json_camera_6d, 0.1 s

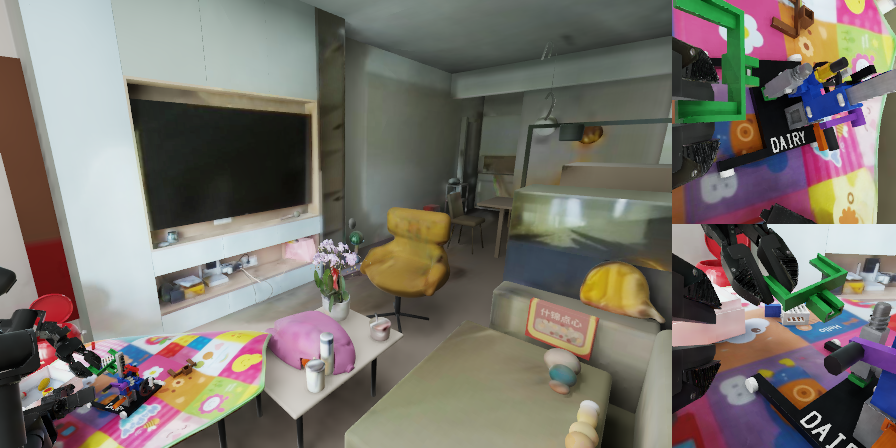R -1003 654 1181, -35 26 90, 30 94 -16, 19. L -1016 613 1300, 70 71 6, -38 45 -81, 18. Camera 1021, 0 -97 -24
{"right": {"position": [-1.003, 0.654, 1.181], "rotation": [0.890, -0.211, 0.403, 0.296, 0.942, -0.160], "gripper": 0.019}, "left": {"position": [-1.016, 0.613, 1.300], "rotation": [0.599, -0.542, -0.589, -0.384, 0.452, -0.805], "gripper": 0.018}}

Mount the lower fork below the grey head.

{"right": {"position": [-1.012, 0.687, 1.162], "rotation": [0.927, -0.143, 0.347, 0.213, 0.962, -0.172], "gripper": 0.019}, "left": {"position": [-1.011, 0.632, 1.298], "rotation": [0.579, -0.627, -0.522, -0.350, 0.387, -0.853], "gripper": 0.000}}
